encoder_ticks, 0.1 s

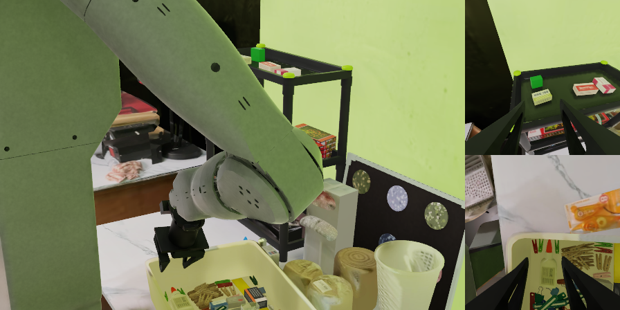R joints -32 -36 93 97 -33 -41 9, 279 30 91, -4 41 -91, 98 -17 -12, 50. L joints -15 72 -3 -118 69 6 -13, 584 363 532, 94 -25 -24, -26 -97 0, 50. Camera -230 -984 743, 51 79 -34, 84 -55 0
1680,1633,3104,3155,1678,1582,2146,50,1878,2864,2009,703,2829,2113,1896,50

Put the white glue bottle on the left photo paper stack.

1680,1635,3105,3153,1678,1576,2146,49,1788,2890,2067,690,2826,2074,1923,52
